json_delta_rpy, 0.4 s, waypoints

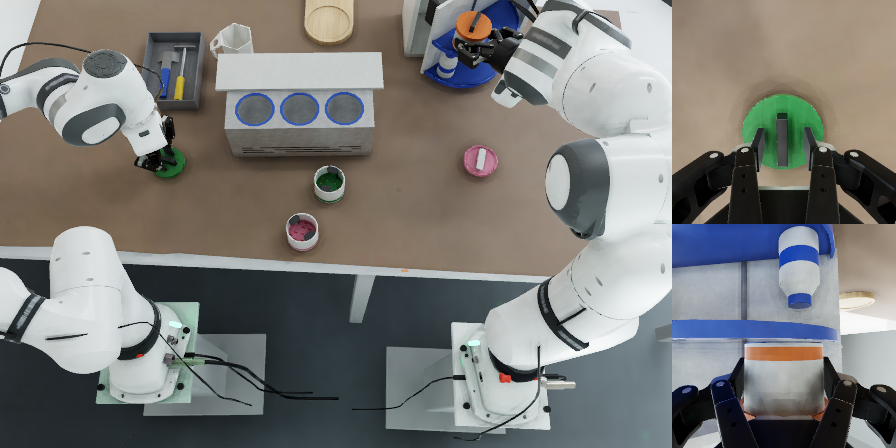R 670 -297 160, 76 50 -41, -54 84 2, 70. L 377 396 28, 0 -1 -100, -96 27 0, 40. Camera -187 -27 1094, 37 1 -93, 6 -100 1

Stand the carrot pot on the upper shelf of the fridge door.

{"right": {"position": {"x": 9.9, "y": 4.6, "z": -10.7}, "rotation": {"roll": -0.9, "pitch": 0.8, "yaw": -0.4}, "grip": 0.41}, "left": {"position": {"x": 1.9, "y": 0.2, "z": 0.4}, "rotation": {"roll": 0.1, "pitch": 0.0, "yaw": 0.7}, "grip": 0.41}}
